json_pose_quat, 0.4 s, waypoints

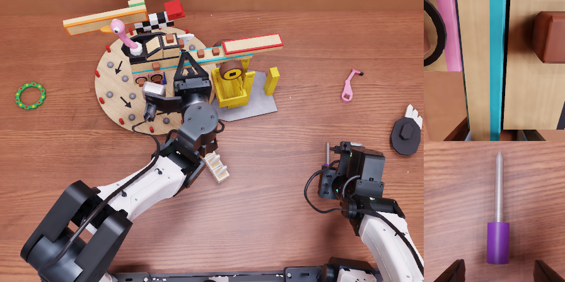R 243 -286 46, 48 -5 -87, -13 -99 -1, 45. L 440 56 250, 99 16 -2, 3 -9 100, 27. Camera 48 24 895, 32 -2 -95, -3 -100 1
{"right": {"position": [0.243, -0.286, 0.046], "rotation": [0.010, 0.965, -0.067, 0.251], "gripper": 0.045}, "left": {"position": [0.440, 0.056, 0.250], "rotation": [0.429, 0.488, 0.520, 0.554], "gripper": 0.027}}

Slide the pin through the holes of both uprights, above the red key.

{"right": {"position": [0.239, -0.289, 0.040], "rotation": [0.021, 0.966, -0.075, 0.247], "gripper": 0.046}, "left": {"position": [0.441, 0.056, 0.252], "rotation": [0.432, 0.485, 0.521, 0.554], "gripper": 0.000}}
